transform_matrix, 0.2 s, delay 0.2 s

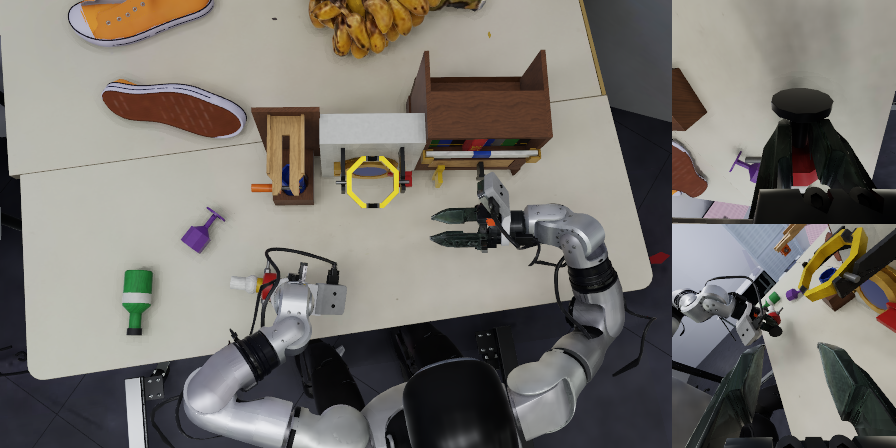R 280 -81 186, 23 94 -25, 71 -34 -62, 46. L 247 179 63, 22 5 -98, -93 32 -19, 14. Camera 140 118 1106, 19 -4 -98, -21 -98 0
right matrix: 0.664 0.712 0.228 0.280 0.040 -0.338 0.940 -0.081 0.747 -0.616 -0.252 0.186; gripper: 0.046
left matrix: -0.303 -0.929 0.215 0.247 -0.946 0.320 0.050 0.179 -0.116 -0.188 -0.975 0.063; gripper: 0.014

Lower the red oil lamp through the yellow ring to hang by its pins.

right matrix: 0.663 0.713 0.228 0.280 0.040 -0.337 0.941 -0.081 0.747 -0.615 -0.252 0.186; gripper: 0.047
left matrix: -0.476 -0.739 0.477 0.241 -0.852 0.523 -0.040 0.144 -0.220 -0.425 -0.878 0.080; gripper: 0.000
